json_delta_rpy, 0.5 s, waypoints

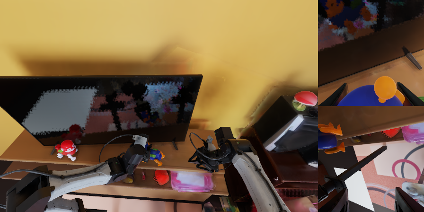R 216 -198 199, 10 58 -81, -23 -78 -59, 49. L 314 44 159, 84 -28 -46, -28 -96 7, 51. Camera -57 -34 836, 70 3 -71, 6 -100 2

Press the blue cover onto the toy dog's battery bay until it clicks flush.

{"right": {"position": {"x": -0.5, "y": 0.0, "z": -0.1}, "rotation": {"roll": -0.2, "pitch": -0.2, "yaw": 0.2}}, "left": {"position": {"x": 22.0, "y": 35.3, "z": -44.0}, "rotation": {"roll": 14.6, "pitch": -9.1, "yaw": 10.7}, "grip": 0.14}}
